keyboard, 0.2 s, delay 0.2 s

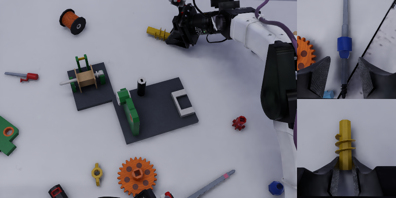R 99 686 573, -80 51 31, 36 1 93, 19. L 57 661 75, 71 55 45, 52 4 -85, 51. Camera 706, 5 88 47, 100 -5 0

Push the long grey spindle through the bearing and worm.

R> a1 r14 s2 x19
